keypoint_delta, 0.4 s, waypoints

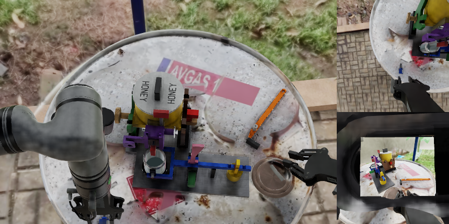R 265 812 361, -70 51 50, 61 5 79, 19. L -127 765 223, -6 99 -10, 100 6 0, 34. Camera 846, 0 86 51, 100 0 0

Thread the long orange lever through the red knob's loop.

R442510542498501498503500505 L500500500504500500495500500
